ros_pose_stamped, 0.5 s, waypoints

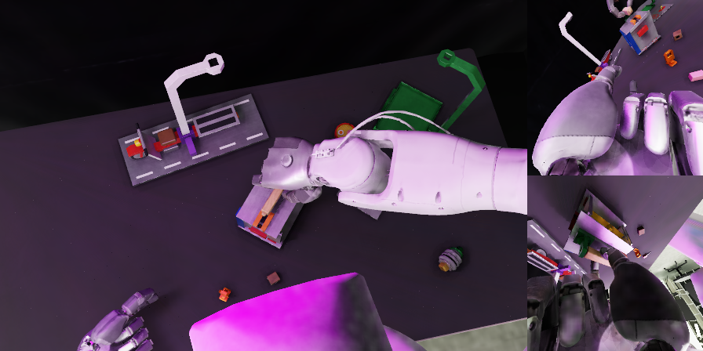R 417 -47 141, 5 4 -100, -72 -69 -6, 13, tips -45 -83 197, -44 -103 196, -28 -77 98, -6 -78 91, 12 -85 82. L 282 213 114, 51 -86 -9, -12 3 -99, 31, tips -47 77 196, -47 116 196, -26 79 99, -6 81 93, 13 87 83. Camera 172 34 1059, 29 -6 -96, -21 -98 0
right_pose: {position: {x: 0.4175, y: -0.0472, z: 0.1410}, orientation: {x: -0.920, y: 0.391, z: -0.013, w: 0.030}}
right_gripper: {position: 0.0135}
right_thumb: {thumb_x: -0.0454, thumb_y: -0.0827, thumb_z: 0.1971}
right_index: {index_x: -0.0439, index_y: -0.1031, index_z: 0.1961}
right_middle: {middle_x: -0.0280, middle_y: -0.0772, middle_z: 0.0981}
right_ring: {ring_x: -0.0064, ring_y: -0.0777, ring_z: 0.0915}
right_little: {little_x: 0.0123, little_y: -0.0848, little_z: 0.0818}
left_pose: {position: {x: 0.2817, y: 0.2131, z: 0.1136}, orientation: {x: -0.228, y: 0.702, z: -0.658, w: 0.149}}
left_gripper: {position: 0.0307}
left_thumb: {thumb_x: -0.0475, thumb_y: 0.0770, thumb_z: 0.1963}
left_index: {index_x: -0.0466, index_y: 0.1157, index_z: 0.1960}
left_middle: {middle_x: -0.0262, middle_y: 0.0791, middle_z: 0.0991}
left_ring: {ring_x: -0.0060, ring_y: 0.0813, ring_z: 0.0934}
left_little: {little_x: 0.0128, little_y: 0.0866, little_z: 0.0831}

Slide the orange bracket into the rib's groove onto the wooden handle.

right_pose: {position: {x: 0.4175, y: -0.0472, z: 0.1409}, orientation: {x: -0.919, y: 0.392, z: -0.013, w: 0.030}}
right_gripper: {position: 0.0000}
right_index: {index_x: -0.0442, index_y: -0.1038, index_z: 0.1964}
left_pose: {position: {x: 0.2234, y: 0.1859, z: 0.0730}, orientation: {x: -0.567, y: 0.507, z: -0.647, w: -0.055}}
left_gripper: {position: 0.0338}
left_thumb: {thumb_x: -0.0475, thumb_y: 0.0769, thumb_z: 0.1963}
